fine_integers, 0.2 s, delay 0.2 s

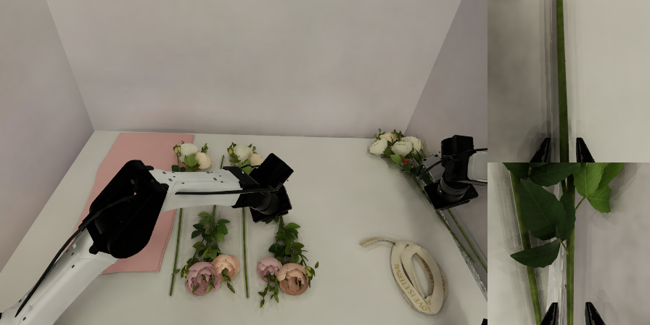R 438 -542 37, 38 -40 -83, 5 -89 46, 24. L 409 -83 19, 44 -41 -80, 7 -87 49, 22. Camera -156 16 691, 75 0 -66, 1 -100 1
43814,-54250,3749,26319,1980,5092,2395,40915,-8341,1946,25842,2525,5767,2237

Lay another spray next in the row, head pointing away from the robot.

44634,-55127,1681,26264,2006,5310,2342,40996,-8008,10086,25139,2180,6083,2794
